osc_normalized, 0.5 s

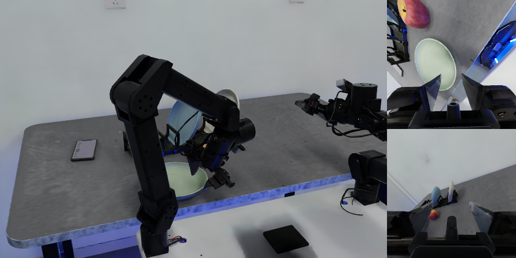R 227 -240 207, 93 35 -13, 26 -86 -44, 90. L 154 135 64, 43 18 -89, -80 -39 -46, 50. Camera -668 433 598, 87 -30 -40, -32 -95 0

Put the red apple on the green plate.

[0.000, 0.000, 0.000, 0.000, 0.000, 0.000, -1.00, 0.664, -0.248, 0.148, -0.610, 0.175, 0.161, -0.88]
